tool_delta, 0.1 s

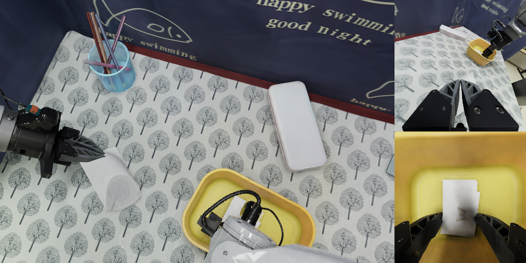R 68 742 5, 9 98 15, 85 1 -52, 67. L -205 671 161, 81 58 -12, 13 -38 -92, 0. Camera 757, -1 95 30, 100 1 0

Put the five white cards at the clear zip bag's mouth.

R500502495500500500488 L500500500
